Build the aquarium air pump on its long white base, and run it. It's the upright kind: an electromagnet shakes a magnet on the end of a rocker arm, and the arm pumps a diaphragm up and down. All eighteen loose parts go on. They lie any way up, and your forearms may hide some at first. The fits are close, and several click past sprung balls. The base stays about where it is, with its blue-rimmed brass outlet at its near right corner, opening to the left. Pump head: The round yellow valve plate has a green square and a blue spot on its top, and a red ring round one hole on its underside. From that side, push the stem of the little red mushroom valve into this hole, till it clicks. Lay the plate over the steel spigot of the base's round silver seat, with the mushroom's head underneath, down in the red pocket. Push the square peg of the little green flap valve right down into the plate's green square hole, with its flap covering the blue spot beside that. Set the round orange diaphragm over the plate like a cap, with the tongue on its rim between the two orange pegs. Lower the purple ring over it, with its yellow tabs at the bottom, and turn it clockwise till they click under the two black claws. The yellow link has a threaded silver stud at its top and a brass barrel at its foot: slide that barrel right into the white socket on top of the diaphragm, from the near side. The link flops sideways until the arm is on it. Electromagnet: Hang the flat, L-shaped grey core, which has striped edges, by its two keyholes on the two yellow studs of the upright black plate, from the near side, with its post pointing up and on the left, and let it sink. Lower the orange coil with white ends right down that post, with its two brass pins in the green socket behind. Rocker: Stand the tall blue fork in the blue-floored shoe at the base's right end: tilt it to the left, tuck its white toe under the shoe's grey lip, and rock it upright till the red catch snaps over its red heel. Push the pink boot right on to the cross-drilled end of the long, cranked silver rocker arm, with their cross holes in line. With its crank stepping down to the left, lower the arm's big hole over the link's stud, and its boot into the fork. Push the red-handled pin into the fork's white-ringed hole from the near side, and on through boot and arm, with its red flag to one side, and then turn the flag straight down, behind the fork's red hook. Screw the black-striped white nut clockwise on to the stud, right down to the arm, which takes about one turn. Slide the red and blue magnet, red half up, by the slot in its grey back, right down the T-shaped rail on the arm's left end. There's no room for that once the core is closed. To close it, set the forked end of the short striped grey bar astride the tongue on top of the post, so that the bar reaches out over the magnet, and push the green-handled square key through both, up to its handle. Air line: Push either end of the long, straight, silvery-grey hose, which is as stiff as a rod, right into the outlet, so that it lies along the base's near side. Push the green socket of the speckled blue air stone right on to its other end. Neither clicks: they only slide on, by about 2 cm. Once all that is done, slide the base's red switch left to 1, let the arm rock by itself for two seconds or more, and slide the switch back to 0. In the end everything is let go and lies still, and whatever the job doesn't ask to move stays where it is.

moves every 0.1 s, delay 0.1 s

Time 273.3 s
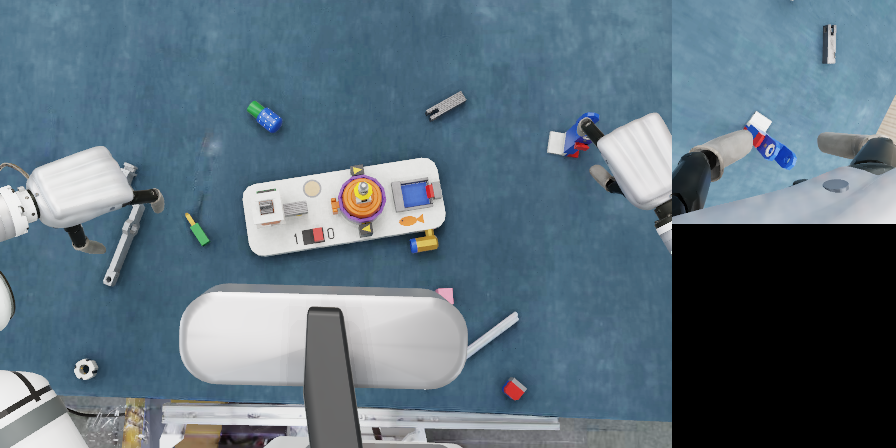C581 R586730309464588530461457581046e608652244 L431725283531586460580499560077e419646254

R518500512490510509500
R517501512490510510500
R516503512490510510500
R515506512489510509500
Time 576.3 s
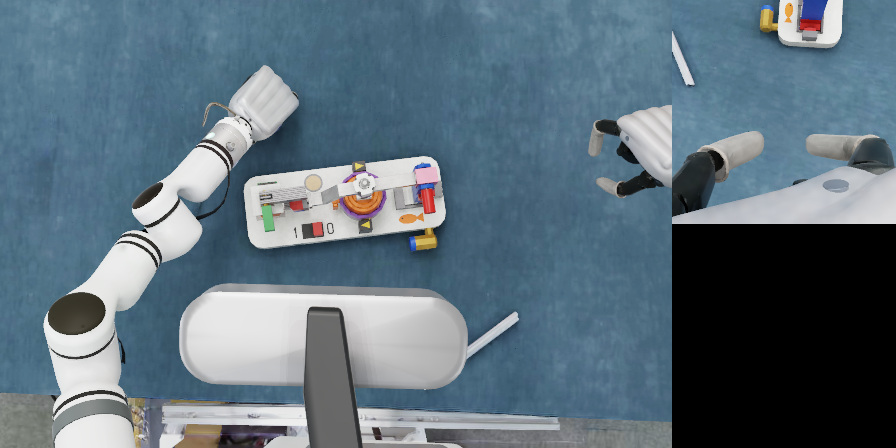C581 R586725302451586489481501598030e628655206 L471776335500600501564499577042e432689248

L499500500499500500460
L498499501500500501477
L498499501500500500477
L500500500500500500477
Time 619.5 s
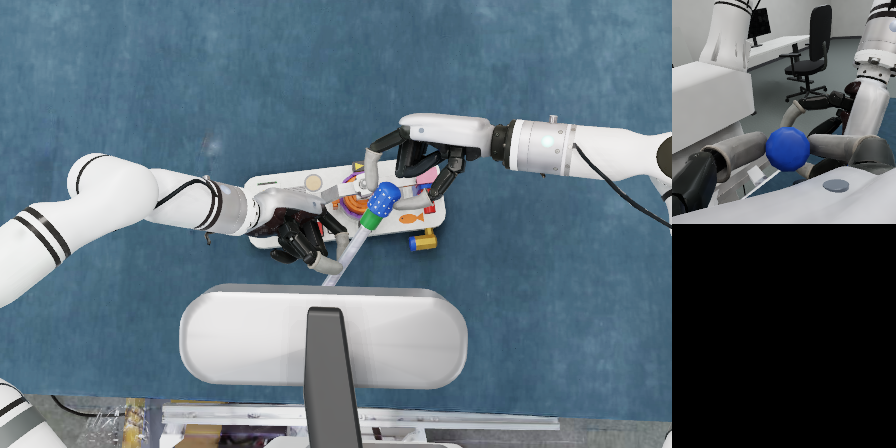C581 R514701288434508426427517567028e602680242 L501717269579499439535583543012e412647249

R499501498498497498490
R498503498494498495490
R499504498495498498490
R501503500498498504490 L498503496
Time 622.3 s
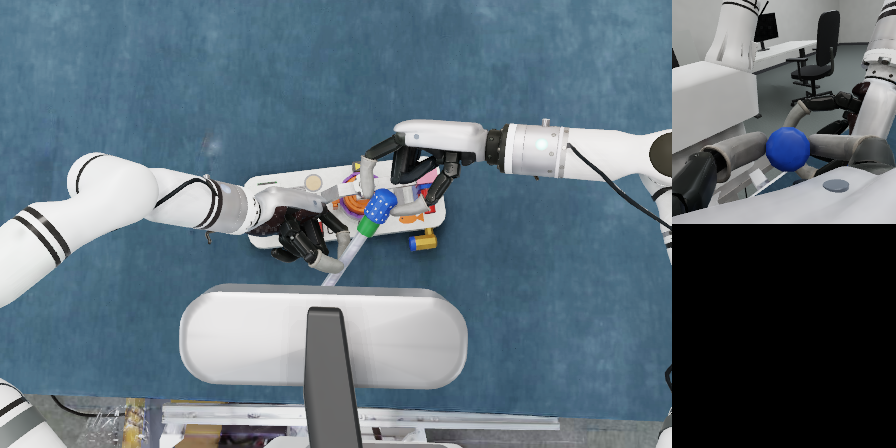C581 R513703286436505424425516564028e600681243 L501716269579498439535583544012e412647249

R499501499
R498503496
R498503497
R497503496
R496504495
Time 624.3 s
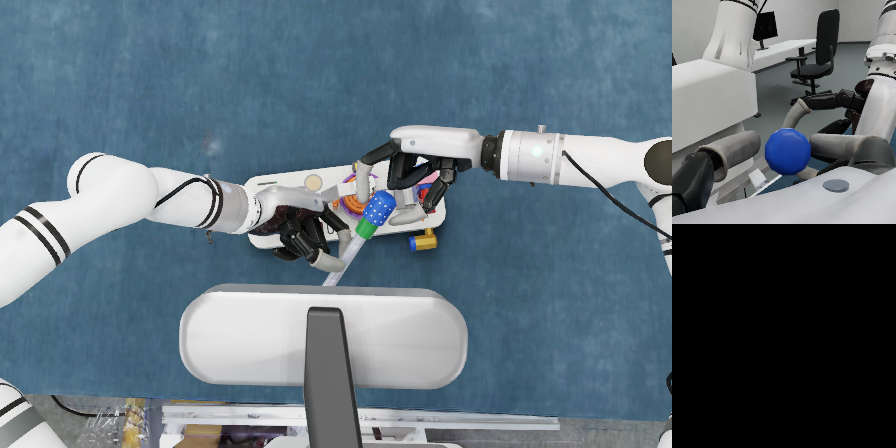C581 R512704284435505424425516564034e600682242 L502716269579498439536582544012e412647249

L499501499
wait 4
R505490510 L498501497504507500492
R510479519 L496502494508513500492
R509480516 L498500497506509500492
R519490504502502499500 L499500496505509500492
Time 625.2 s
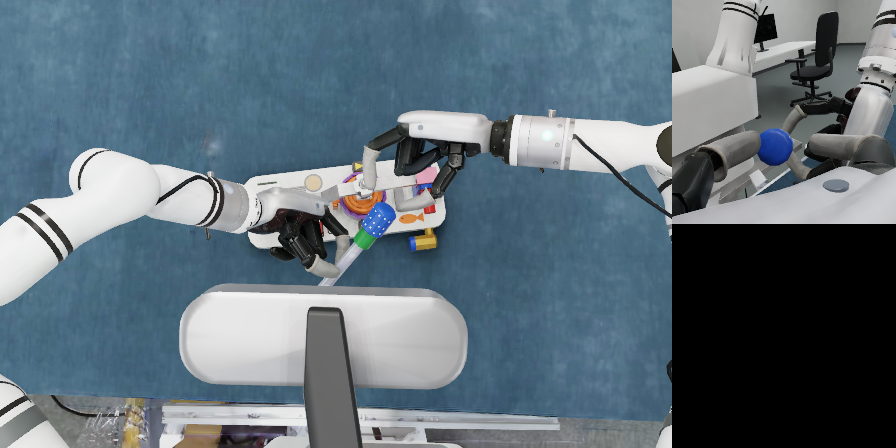C581 R515699289435505424425515565034e600679244 L500717267573503431540580545012e412648249

R531496497502504498500 L497501495508512500492
R528497498502504498500 L499500497506510500492
R526500493503503498500 L499499498505509500492
R529503488504504498500 L498500497506510500492
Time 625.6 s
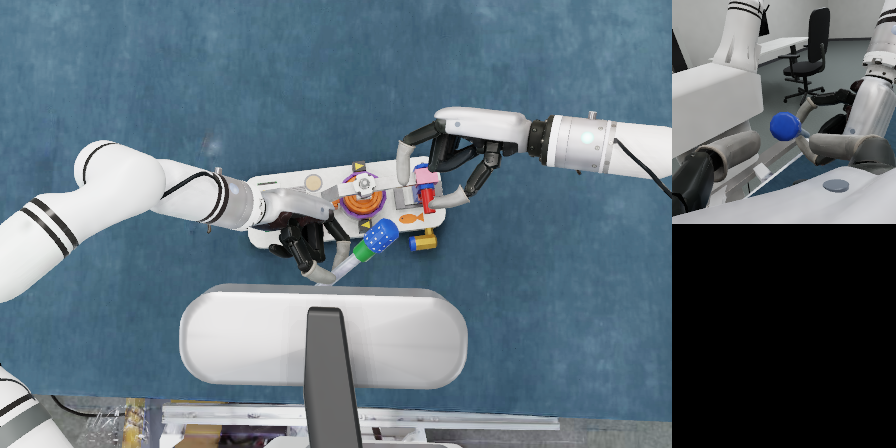C581 R524698288432508427429515568034e606678239 L499718266562509422546576545012e413648250

R535505487504506498500 L497500497507510499492
R521503492502503498500 L499499498504506499492
R521503492502503498500 L499499499504506500492
R528504489503504498500 L497499498506509500492
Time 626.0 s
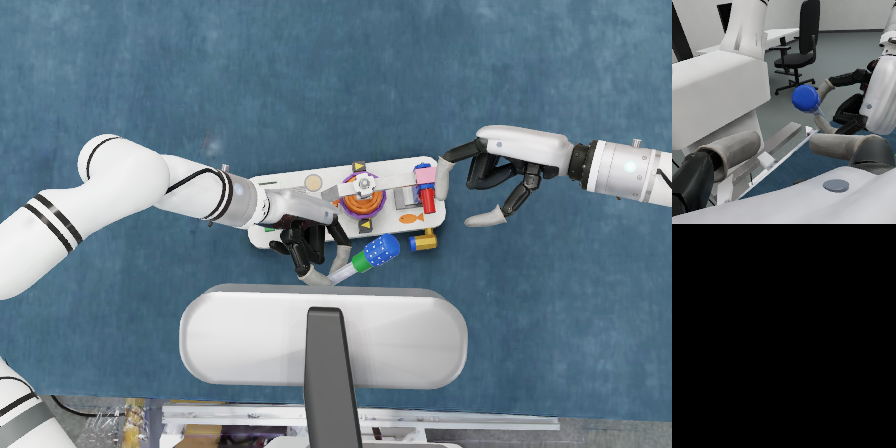C581 R535699283428512432433514573034e614678229 L497718264552515416552573545012e414649251

R536506487504506498500 L498498498506511500492
R520502492502503499500 L499499499503506500492
R520502491502503499500 L499499499504506499492
R527503488503504498500 L496499498506509499492
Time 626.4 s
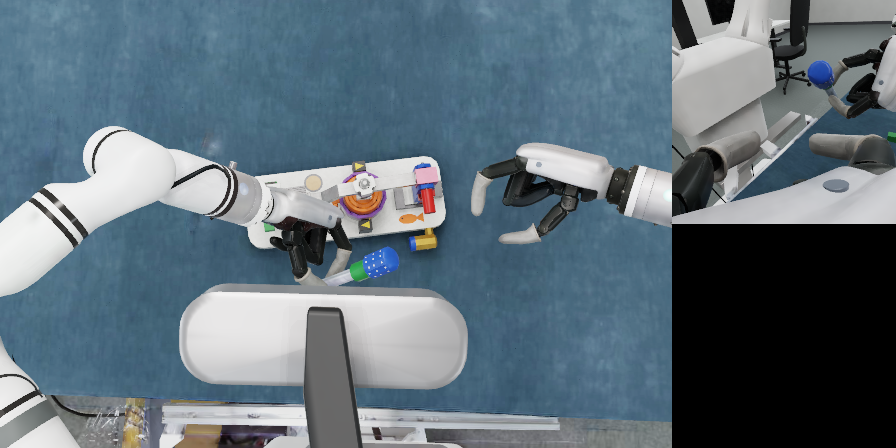C581 R545701279424516437438513577034e618679219 L496718263542521412557570544012e415649252

R535506486503506497500 L497498498506511500492
R520502492502503499500 L499498499504507500492
R521502492502503499500 L499498500504507499492
R528503489503504498500 L496499499505510499492
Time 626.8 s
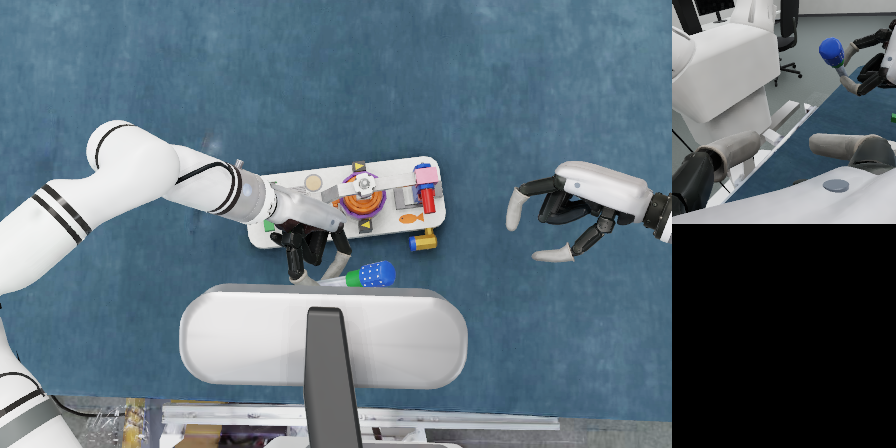C581 R556703275421520442443512581034e621678210 L494717263531527409562567541012e416648252

R535506487503506498500 L496498499506510500492
R520503492502503499500 L499498500504506500492
R521503492501504499500 L498498500504507499492
R528504489503504498500 L496499500505510499492
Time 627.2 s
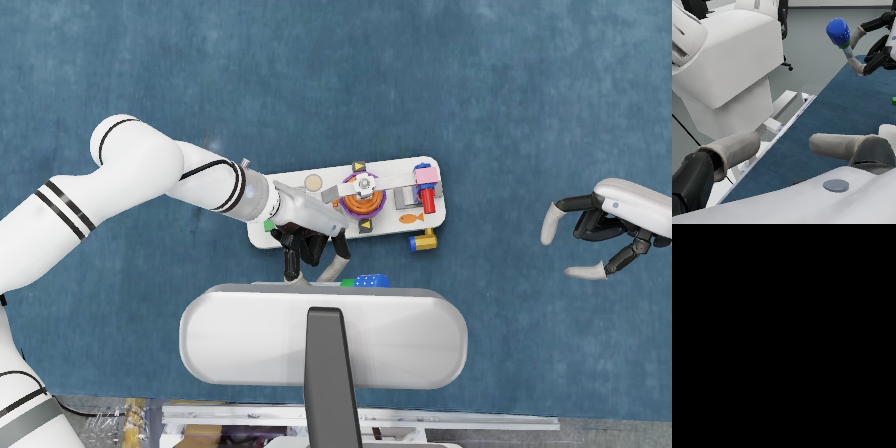C581 R566705270419524447448510585034e623678202 L493717262520533408567564538012e417648253

R536506487503506498500 L496499501506511499492
R521502492502504499500 L499499501504506500492
R521502492501504499500 L499499501503506500492
R527503489503504498500 L497499501505510499492
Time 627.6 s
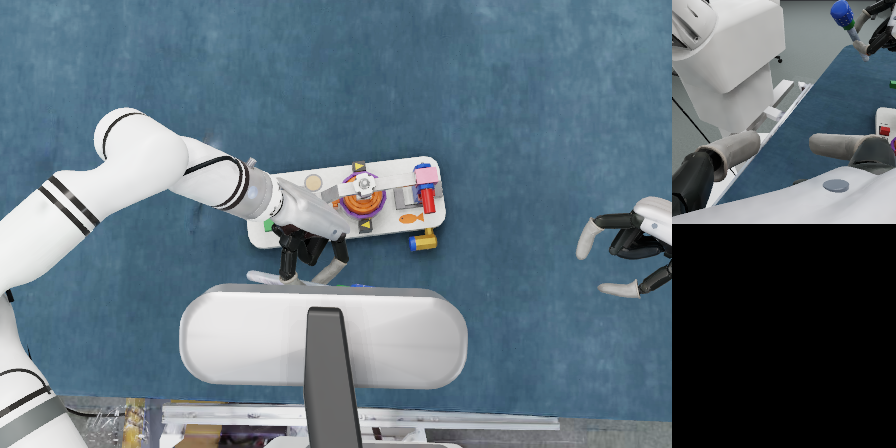C581 R577707266416528454454507588034e623678195 L491717262508540409572561533012e419648254

R535505487503506498500 L496498501506511499492
R521502492501503499500 L499499501503506499492
R507500497 L497499502505509499492
L495499502508514499492
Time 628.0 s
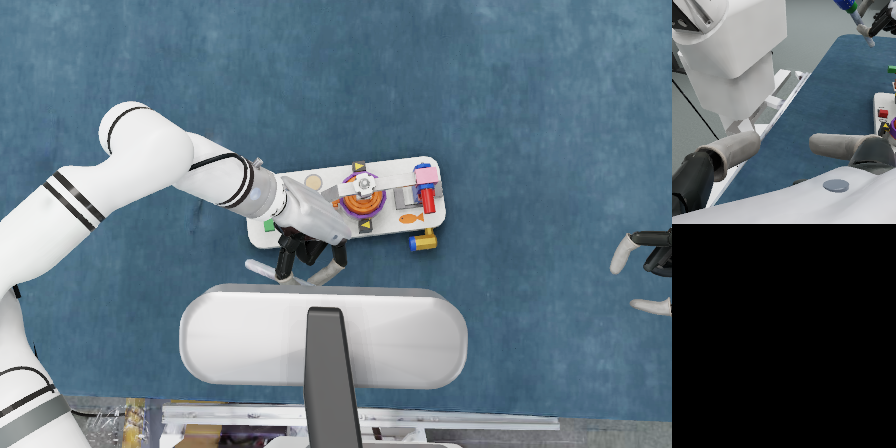C581 R586708262414531459459506591034e623677191 L489717262498545411576559528012e420648254

L495498503508516499492
L495499503508517498492
L495499504508517498492
L496499505508517498492
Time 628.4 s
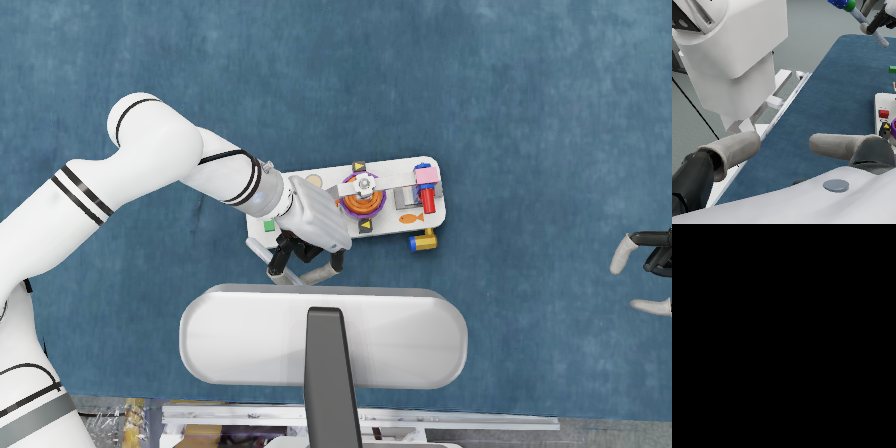C581 R586708262414531459458506591034e623677192 L486717264478555420582554515012e422648256

L496499506508517498492
L496499505507517498492
L497499505507516498492
L498499506507517498492
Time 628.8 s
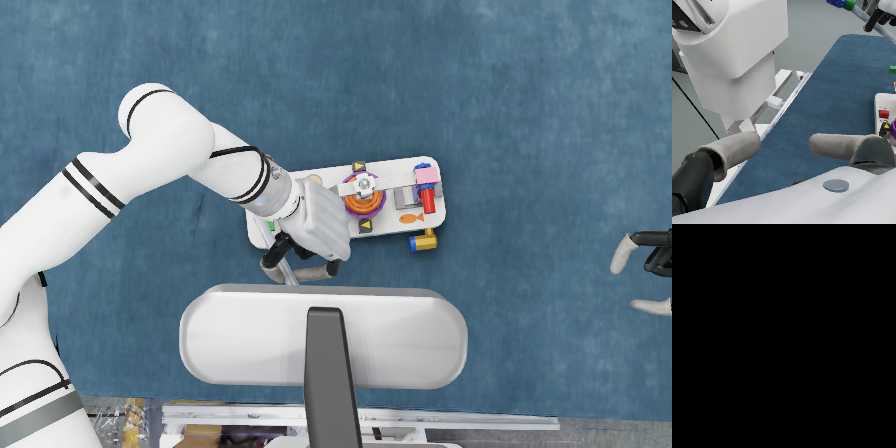C581 R586708262415531458458506591034e623677192 L484717266462565434586551500012e425648257

L498499507507517498492
L499499507507517498492
L499500507507517498492
L500500507507517497492
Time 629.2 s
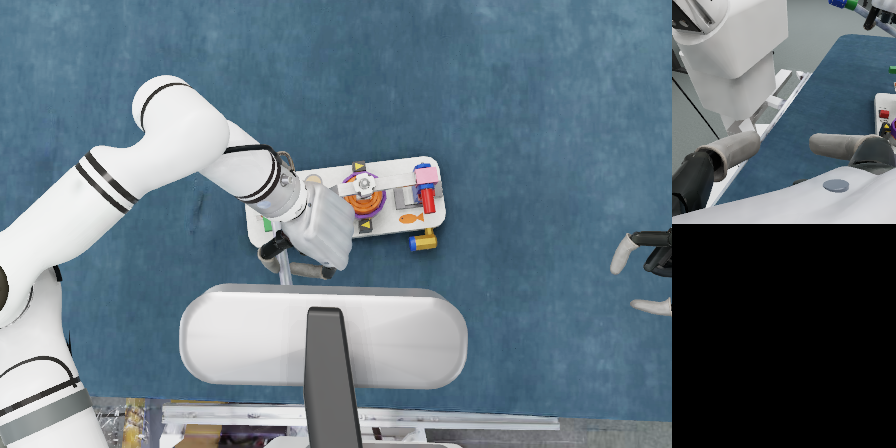C581 R586708262415531458458506591034e623677192 L483717269449572453585550484012e428648258

L501499507507517497492
L501499507506517497492
L502499507506517497492
L502500507506517497492
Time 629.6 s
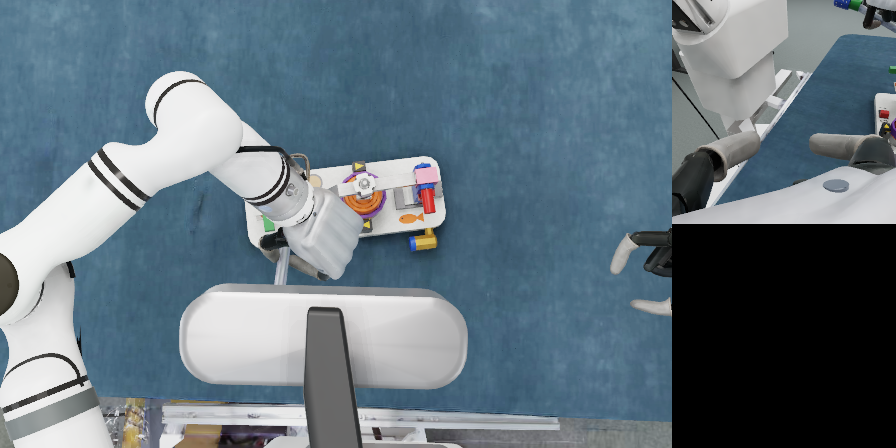C581 R586708262415531458458506591034e623677192 L482717272443578474581549467012e430649259

L504500507506518497492
L504500506505518497492
L505501506505517497492
L505502506505517497492
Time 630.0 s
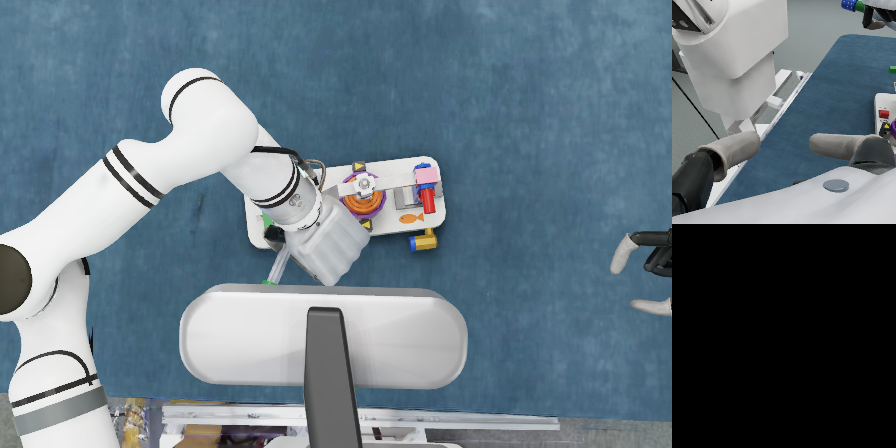C581 R586708262415531458458506591035e623677192 L483717275442582496573549451012e433649261

L506504505505517496492
L506505504504515497492
L505504502503511498492
L505504502502509498492
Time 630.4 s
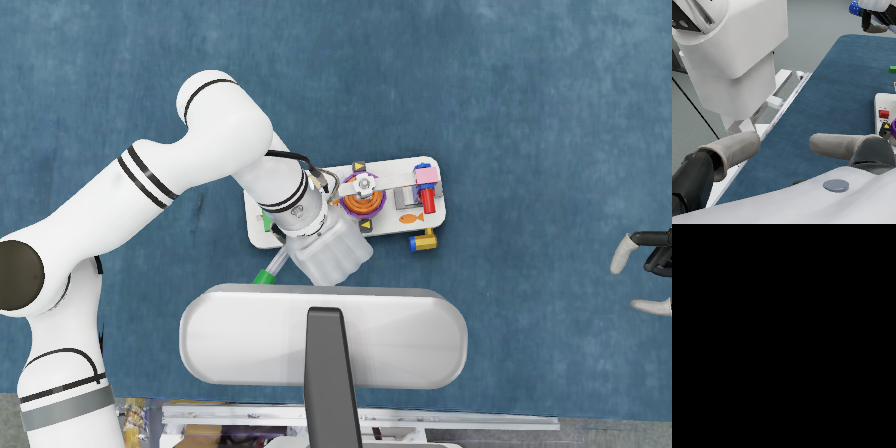C581 R586708262415531458458506591035e623677192 L485719277447584514562550440012e435650261

L504505502502509498492
L504506502502508498492
L505506502502508498492
L504504500501505498492
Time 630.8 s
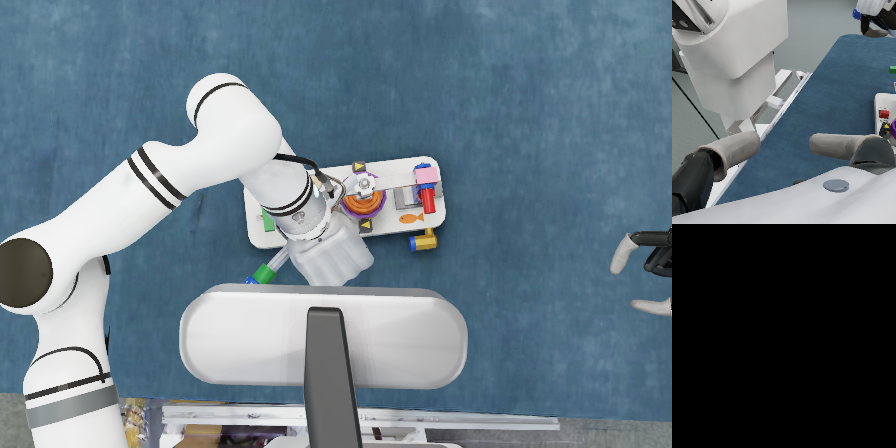C581 R586708262415531458458506591035e623677192 L487721278451584523556550434012e436651262

L502501499
hold
hold
hold
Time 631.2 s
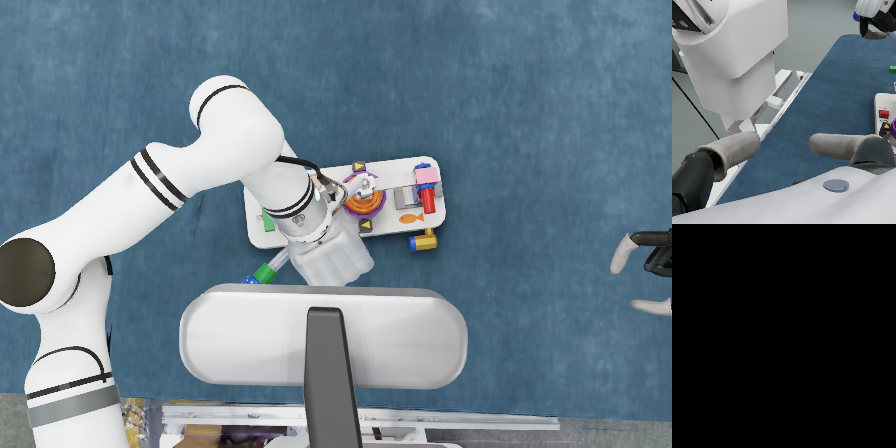C581 R586708262415531458458506591035e623677192 L487721278453585525554550432012e437653262

L504508502502508498492
L507516503503515497492
L506526501503515497492
L506532500503514498492
L506536500503513498492
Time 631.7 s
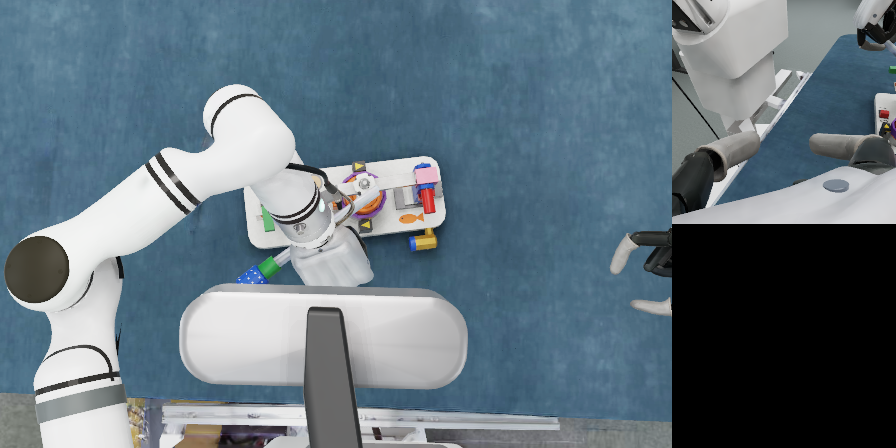C581 R586708262415531458458506591035e623677192 L490729279463585537543551425012e438657262

L506537499502511498492
L503533500501508498492
L504533499501508498492
L504536500501508498492
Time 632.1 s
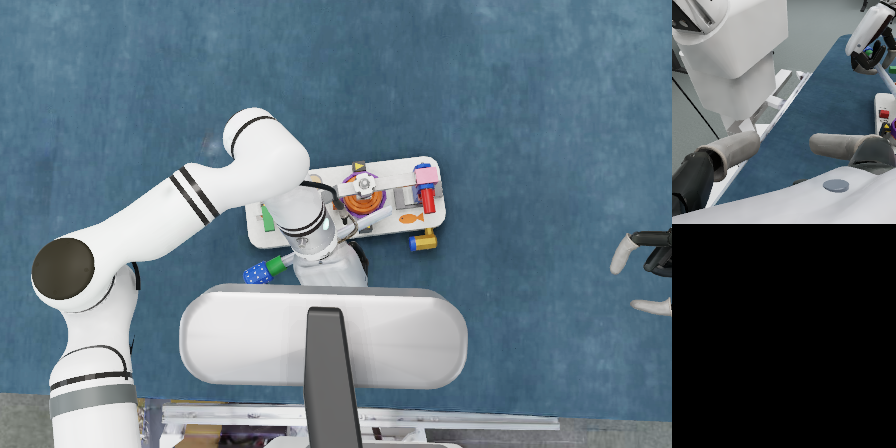C581 R586708262415531458458506591035e623677192 L493742279473585545532552421012e440665261

L504538499501507499492
L503537499501507499492
L504537499501508498492
L502531499501506499492
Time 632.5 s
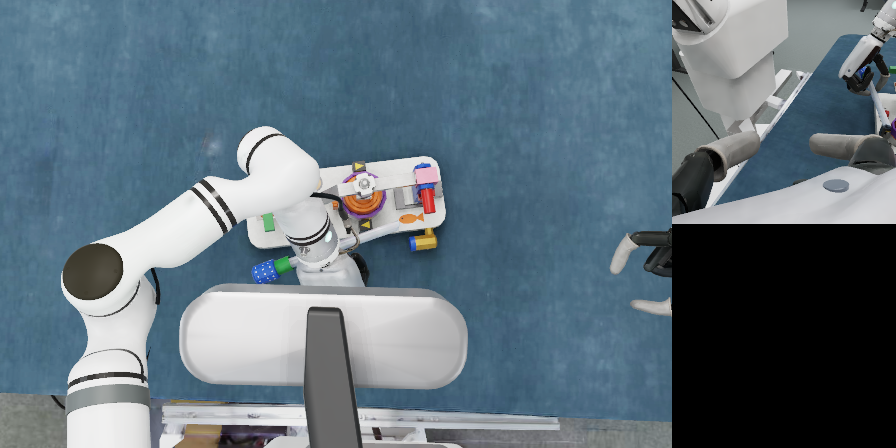C581 R586708262415531458458506591035e623677192 L495757279482585549523552418012e444672260

L501524499501504500492
L502521499501504499492
L501514500
L500512500500501500492
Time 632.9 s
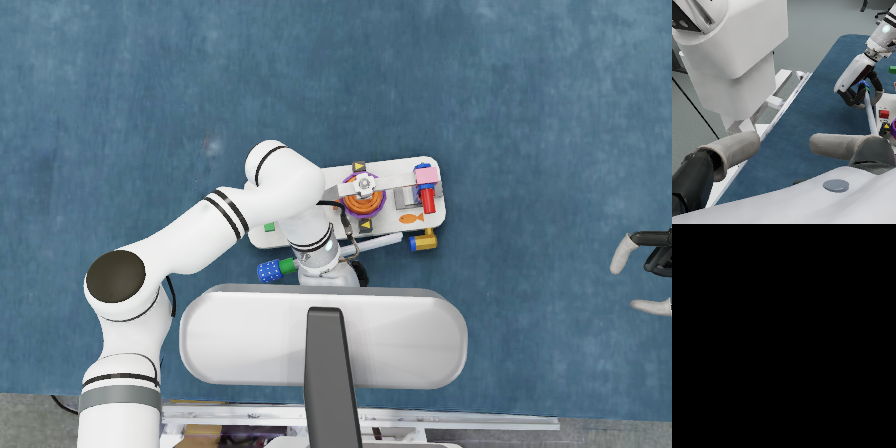C581 R586708262415531458458506591035e623677192 L496767278487585551518553417012e447678259

L501513501500502500492
L501513500500503500492
L500508500
L500506500
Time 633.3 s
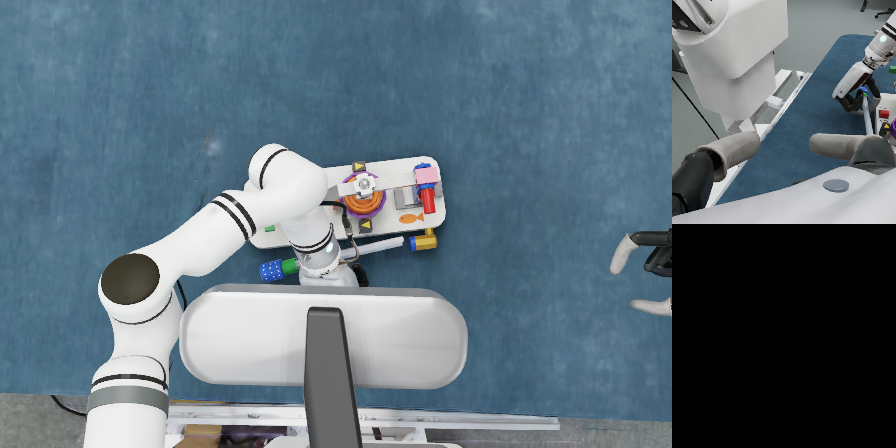C581 R586708262415531458458506591035e623677192 L496770278489585552516553417012e449680258

L500507501501501500492
L500508501501502500492
L500509500
L500509500501501500492
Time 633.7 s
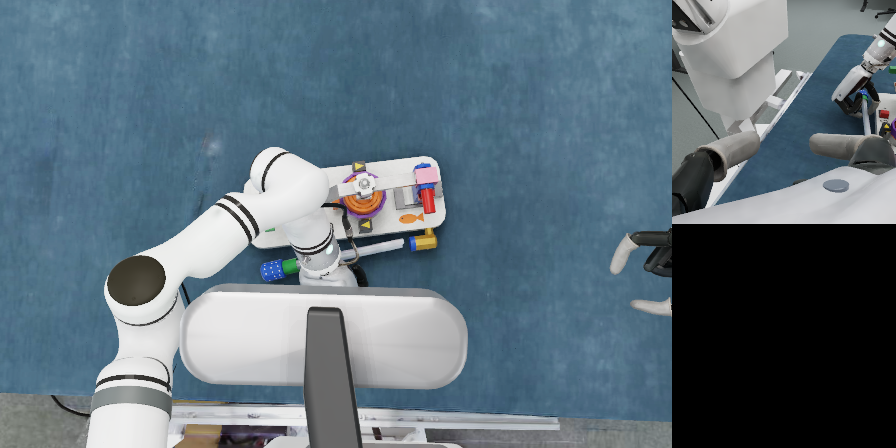C581 R586708262415531458458506591035e623677192 L497773278490585552515553417012e450681257

L500506500
L499503501
hold
hold
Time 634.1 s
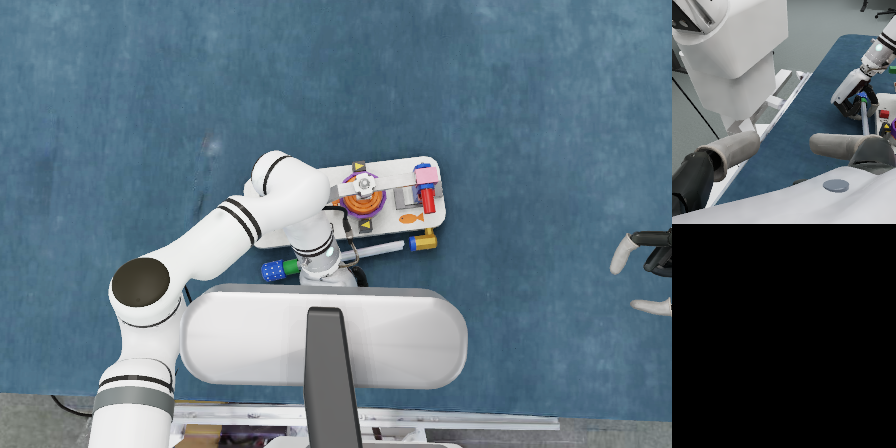C581 R586708262415531458458506591035e623677192 L497775278491584553514554417012e451682257

hold
hold
L502500501499501501492
L504500502499502502492
L505500500
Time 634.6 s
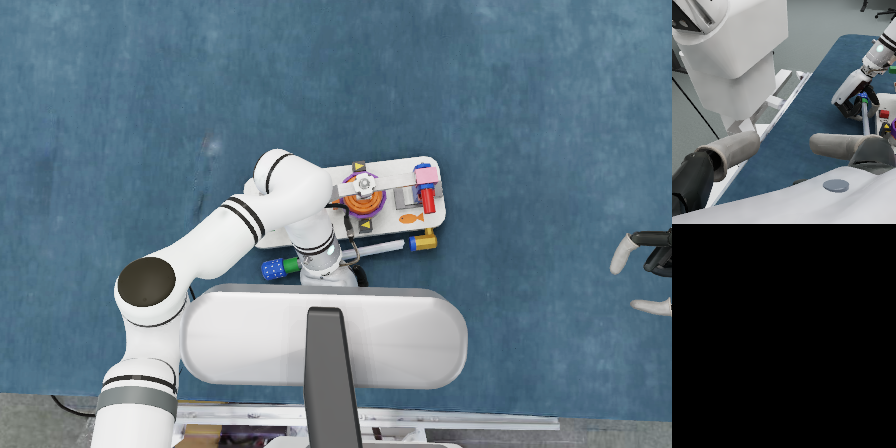C581 R586708262415531458458506591035e623677192 L497775279491584553513554417012e453681257

L506500500
L506499500
L507499500
L507500500
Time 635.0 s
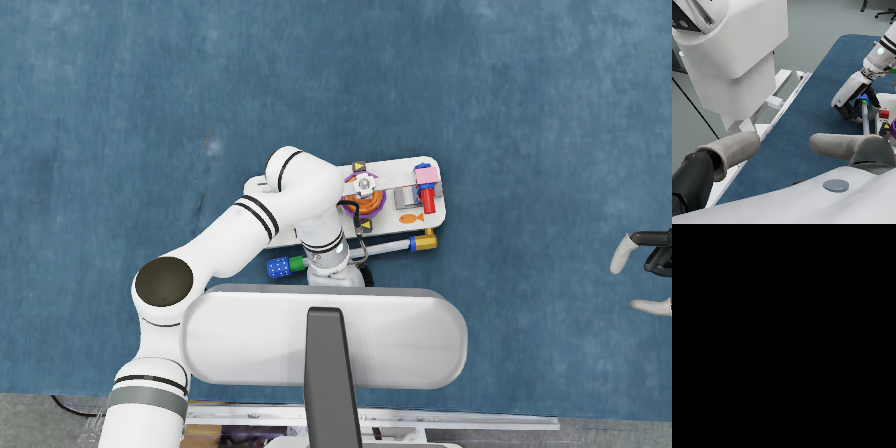C581 R586708262415531458458506591035e623677192 L500775279490584553512554417012e457681257

L507500500
L507499500
L507499500
L505499500
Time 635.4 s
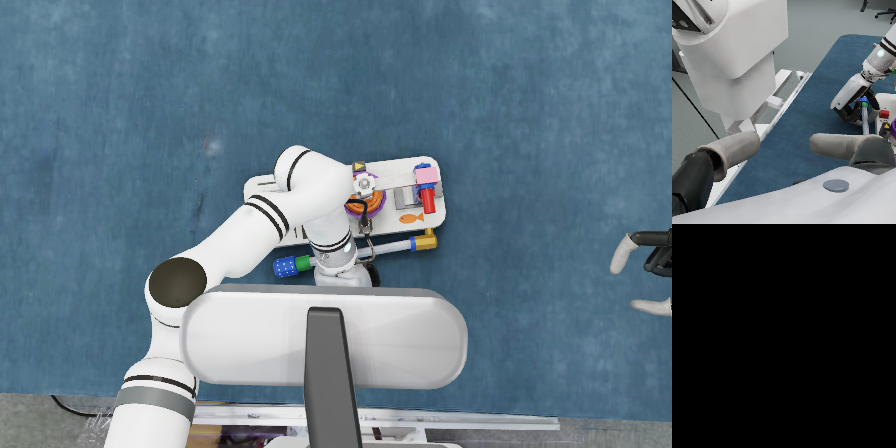C581 R586708262415531458458506591035e623677192 L502775279490584553511554417012e460681257

L502500499
hold
hold
L504499500
L507499500
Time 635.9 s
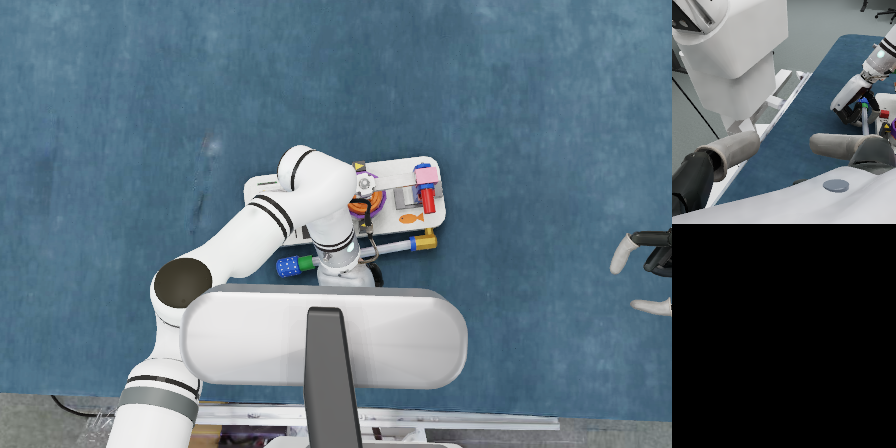C581 R586708262415531458458506591035e623677192 L503775279490584553511554416012e462681257

L506499500
L506500500
L507500500
L506500500
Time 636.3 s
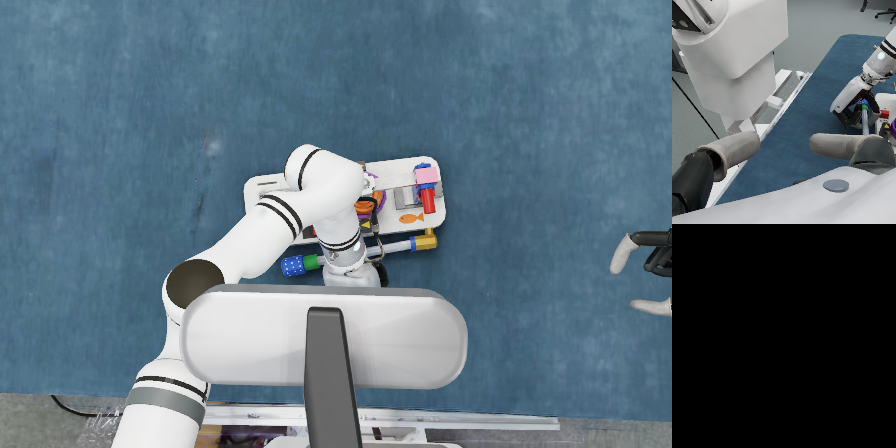C581 R586708262415531458458506591035e623677192 L505775280490584553511554417012e464680257

L504499499
L504499499
L503499499
L502499499
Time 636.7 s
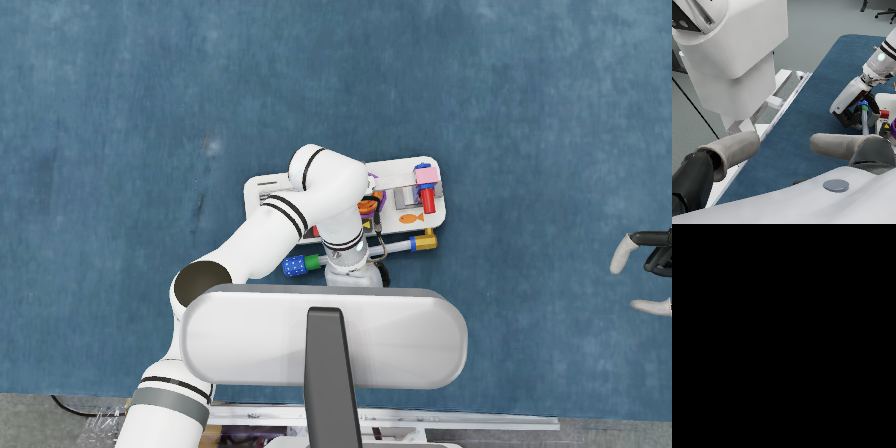C581 R586708262415531458458506591035e623677192 L505775280489584553511554416012e466680256

L502499499
L502499500
L502499500
L502499500
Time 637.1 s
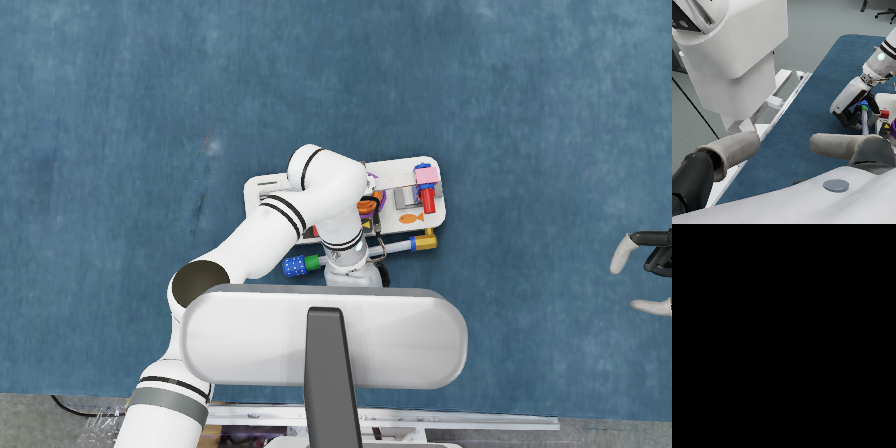C581 R586708262415531458458506591035e623677192 L505775279490584553511554416012e466680256

L502500500
hold
hold
hold
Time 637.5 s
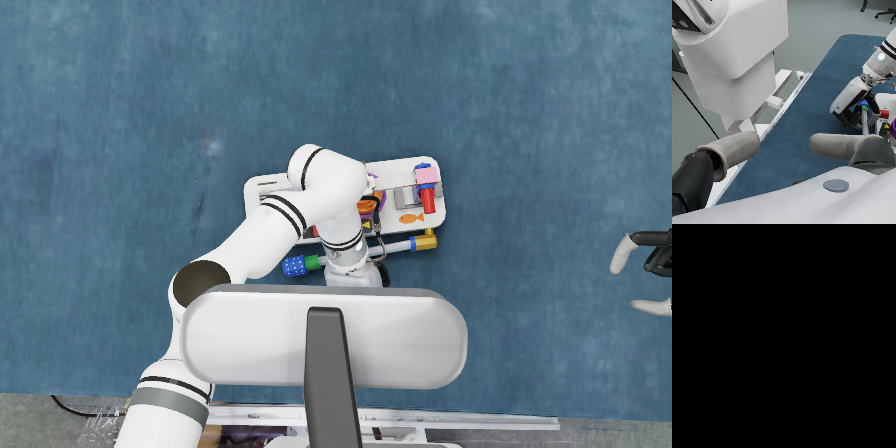C581 R586708262415531458458506591035e623677192 L505775279490584553511554416012e466680256

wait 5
L501499500500500500523
L502499500500500500523
L501499500500500500515
L494501500500500502505
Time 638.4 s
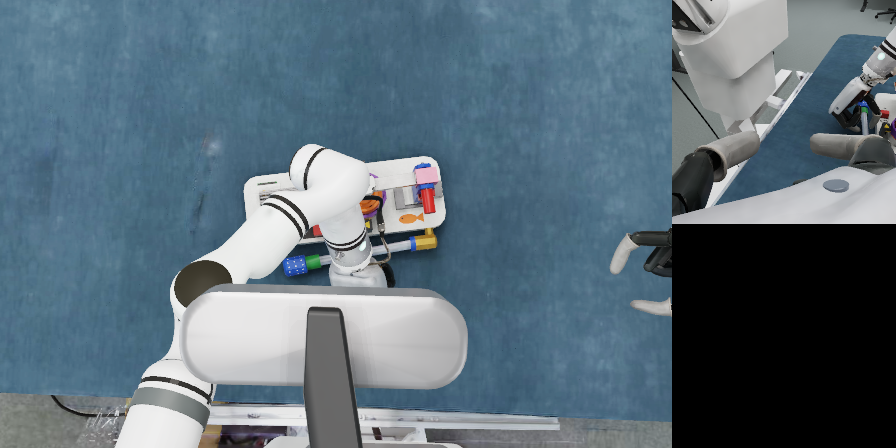C581 R586708262415531458458506591035e623677192 L507774279491585553512553416024e466680256

L495501500
L497500500
L497500501
L498500500
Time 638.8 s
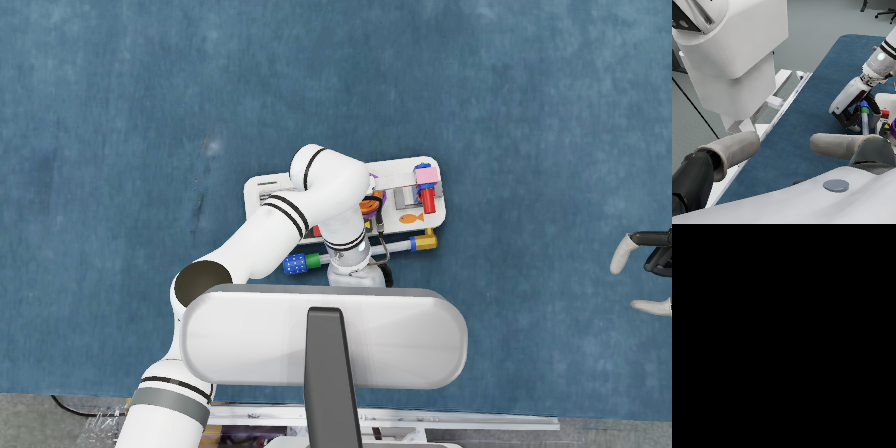C581 R586708262415531458458506591035e623677192 L506775279490585553512553416025e466680256

hold
hold
hold
hold
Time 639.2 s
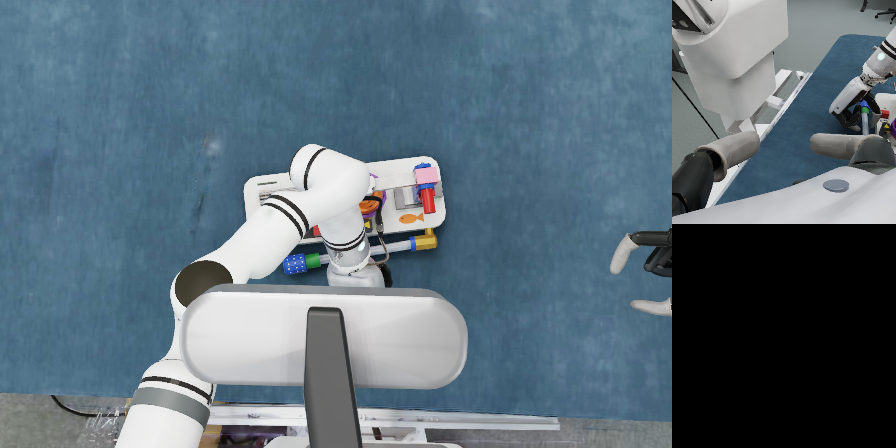C581 R586708262415531458458506591035e623677192 L506775279490584553511553416025e465680257

L501487492
L503474484
L494467487505499496500
L482467494508496494500
L469469501512494493500
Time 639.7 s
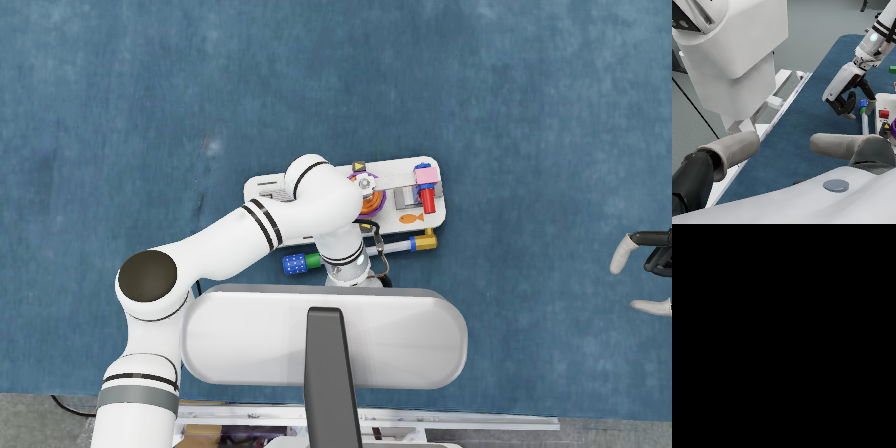C581 R586708262415531458458506591035e623677192 L504765274489583554516556418025e450677258

L466470505514493492500
L462471507514492492500
L463471507514491492500
L463471507514490491500
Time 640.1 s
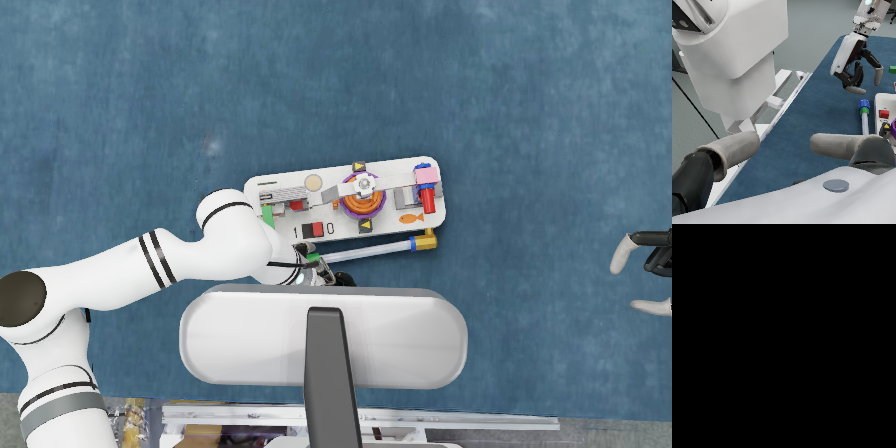C581 R586708262415531458458506591035e623677192 L489753277490573567530567432025e423673252

L463470507514490491500
L478482505508494495500
L494493502503498498500
L503497501
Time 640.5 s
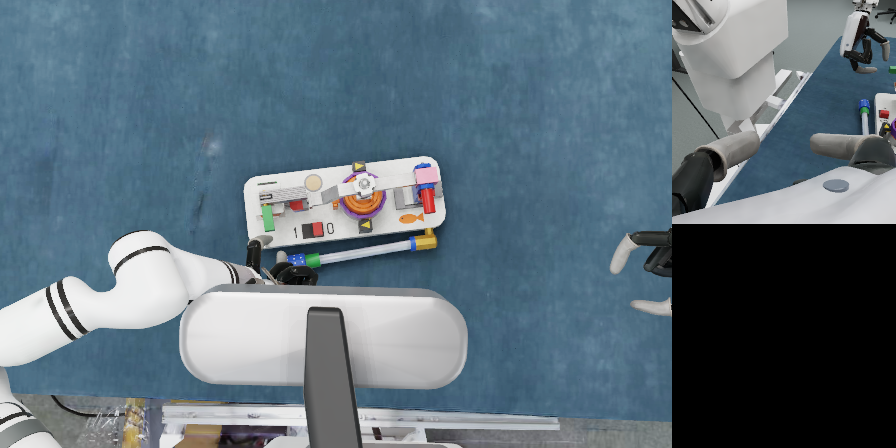C581 R586708262415531458458506591035e623677192 L478745279489564576543572445025e406669240

L502498501
L502498502
L502499502
L501499501
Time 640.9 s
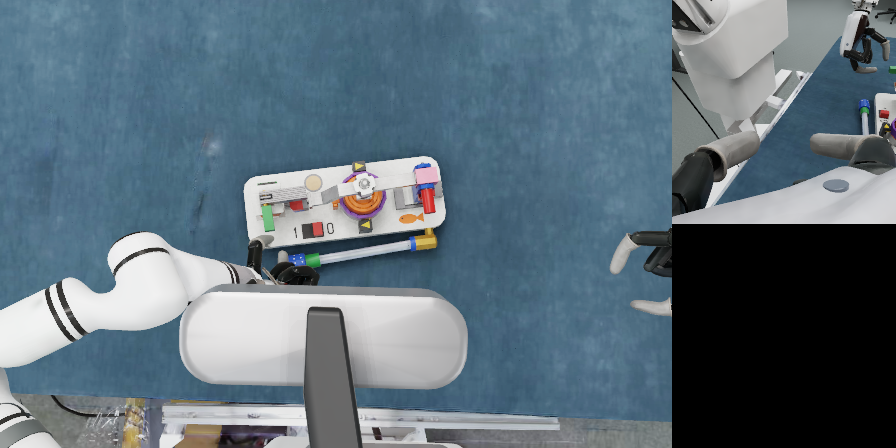C581 R586708262415531458458506591035e623677192 L478744279489564576543572446025e406670240

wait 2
L500508500
L500515500
L500516499
L500513500
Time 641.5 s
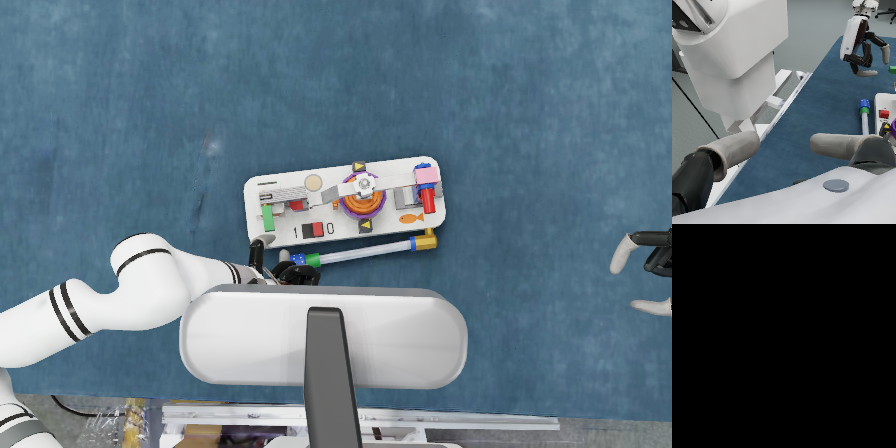C581 R586708262415531458458506591035e623677192 L478748279489564576544572446025e406672239

L500511501
L499510501
L499506503
L498503504
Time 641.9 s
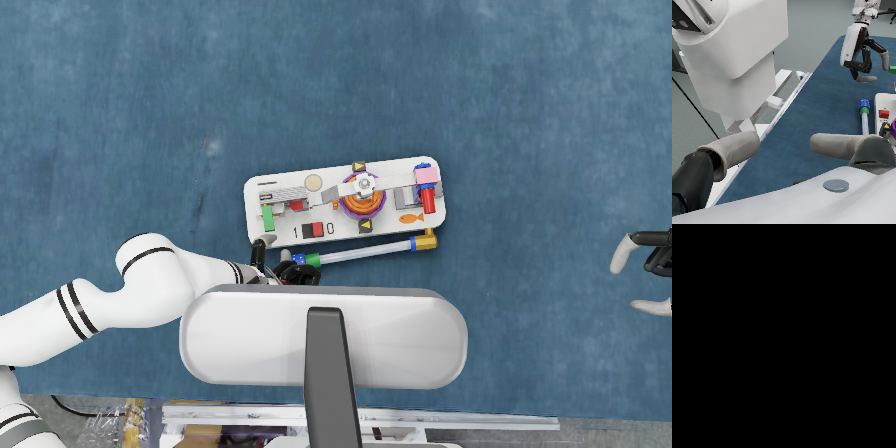C581 R586708262415531458458506591035e623677192 L478751280489564576544572446025e407673239

L499501506
L500501506
L500501504
hold
